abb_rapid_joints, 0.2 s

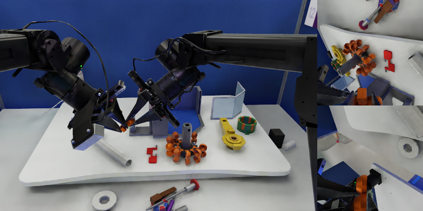R joints 36 109 102 -55 -47 52, 289 60 153, -19 78 -60, -19 -62 -76, 11. L joints -21 84 76 -57 34 159, 271 82 153, 8 -67 -74, 19 74 -65, 20. Camera -209 29 465, 88 -6 -48, -7 -100 0
T_ROB_R: MoveAbsJ [35.8,108.7,101.7,-54.9,-46.8,52.5], vmax, fine, tool0;
T_ROB_R: g_MoveTo 10.9;
T_ROB_L: MoveAbsJ [-21.0,83.6,76.4,-57.0,33.9,158.7], vmax, fine, tool0;
T_ROB_L: g_MoveTo 19.8;

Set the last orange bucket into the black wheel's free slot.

T_ROB_R: g_MoveTo 0.0;
T_ROB_L: MoveAbsJ [-17.9,83.0,80.8,-64.0,34.9,161.6], vmax, fine, tool0;
T_ROB_L: g_MoveTo 19.6;
